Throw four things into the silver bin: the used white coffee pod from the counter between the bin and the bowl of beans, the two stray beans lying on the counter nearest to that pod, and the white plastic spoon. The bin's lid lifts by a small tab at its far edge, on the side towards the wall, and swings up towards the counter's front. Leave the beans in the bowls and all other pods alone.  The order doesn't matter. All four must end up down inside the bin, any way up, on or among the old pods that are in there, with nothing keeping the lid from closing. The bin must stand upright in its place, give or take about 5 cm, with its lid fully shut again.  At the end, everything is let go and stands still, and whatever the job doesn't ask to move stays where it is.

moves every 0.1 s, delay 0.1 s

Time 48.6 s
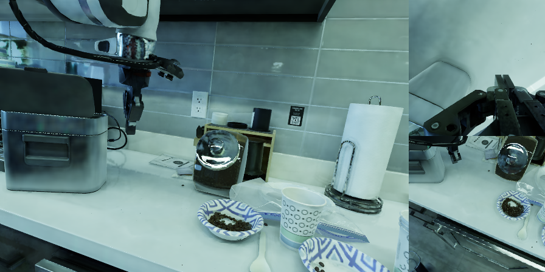C510 R451526390492598516552517417005e420436267

R452459551505475491495
R439467540503472489495
R428479522501470487495
R422487508500469485495
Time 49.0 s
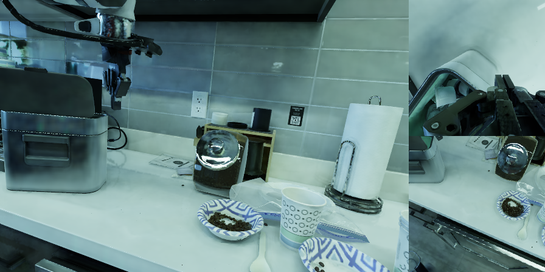C510 R431515403496598518574515435005e417438272

R427501501500470485495
R434512496500472486495
R461531498500481489495
R484545503501488492495
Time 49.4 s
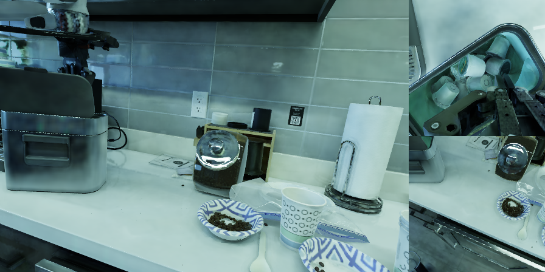C510 R407518403503599516591504458005e412438274

R503549508502494495495
R511548512503497498495
R512537512503499499495
R510526511503499499495
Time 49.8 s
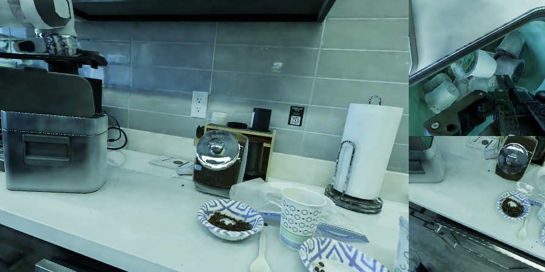C510 R406533404505599515593501462005e412440277

R508512508503499498495
R506502507504499498495e506501500
R506497506504500498495e505499498
R505495505504500499495
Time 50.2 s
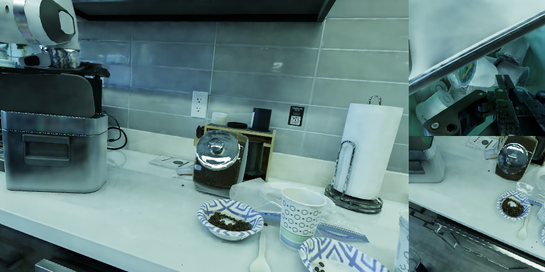C510 R407537405505599515593501464005e413442279

R505496504504501499495
R505497504503501499495
R504498502503501499495
R502499501
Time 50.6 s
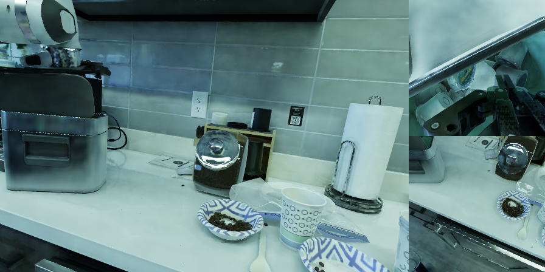C510 R408537406506598517593501464005e414442279

hold
R500499498
R500498498
R501498498
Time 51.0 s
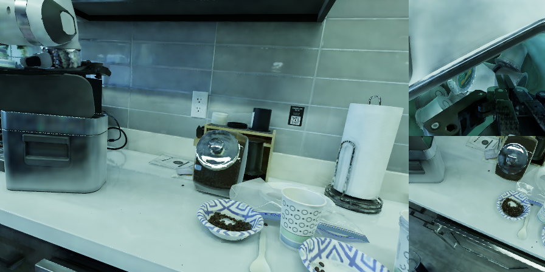C510 R408537407506598518593501463005e414442279

R501497498
R501498498
R501499498
hold
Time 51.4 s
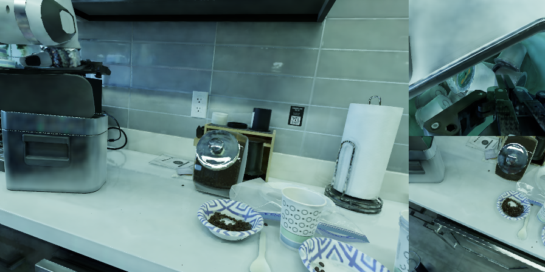C510 R408536406506598519593501463005e414441279

hold
hold
hold
hold
R500500501500500500520
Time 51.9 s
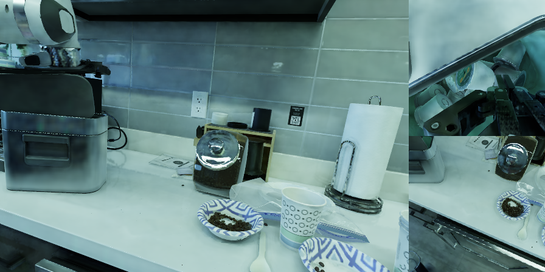C510 R408537406506598519593501463005e414441278

R500500501500500500520
R500500501500500500518
R500500501500500500509
hold
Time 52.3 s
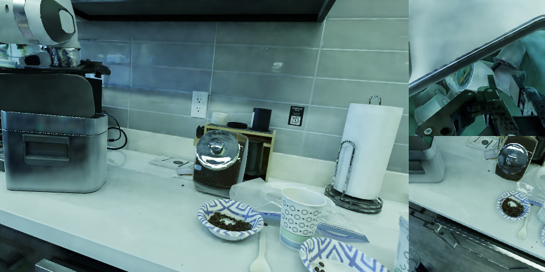C510 R408537406506598519593501463025e414441278

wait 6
R499488499
R498477497
R497455492
R496436487499501501500
